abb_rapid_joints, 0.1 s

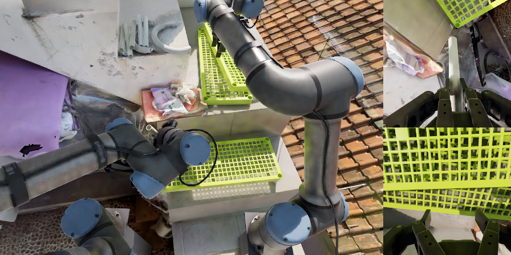R joints -67 -122 -54 -92 99 101, 706 -112 389, -3 15 -99, -98 -20 0, 75. L joints -136 -70 -131 -63 136 70, 277 108 351, 57 45 -69, -80 50 -33, 19. Camera -153 -29 1019, 57 2 -82, 3 -100 0
T_ROB_R: MoveAbsJ [-67.1,-122.4,-53.6,-92.3,98.6,100.6], vmax, fine, tool0;
T_ROB_R: g_MoveTo 75.2;
T_ROB_L: MoveAbsJ [-136.0,-70.1,-131.3,-62.6,136.3,70.0], vmax, fine, tool0;
T_ROB_L: g_MoveTo 18.5;

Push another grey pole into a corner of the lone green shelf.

T_ROB_L: MoveAbsJ [-131.7,-78.7,-134.6,-47.7,135.6,84.8], vmax, fine, tool0;
T_ROB_L: g_MoveTo 0.2;
